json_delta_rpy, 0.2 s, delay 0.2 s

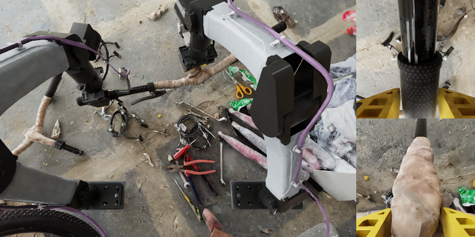R 419 -59 251, 9 1 -100, 33 -95 2, 43. L 307 242 249, -2 4 -100, -97 -22 1, 32. Camera 84 0 799, 26 0 -97, 0 -100 0

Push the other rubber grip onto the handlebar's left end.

{"right": {"grip": 0.00}, "left": {"position": {"x": 4.8, "y": -19.4, "z": -0.8}, "rotation": {"roll": -0.1, "pitch": 0.1, "yaw": 0.1}, "grip": 0.31}}
